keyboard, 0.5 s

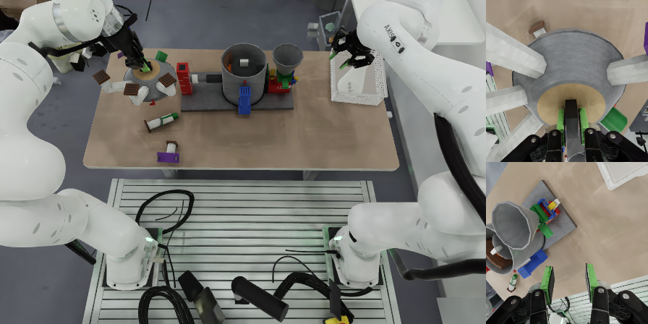R 317 708 692, -29 93 23, 78 37 -51, 38. L -308 746 697, 26 97 4, -13 -1 99, 15. Camera 1009, 2 91 43, 100 -2 0

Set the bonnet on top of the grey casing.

R> x1 L> d121 r29 w40 q2 x15
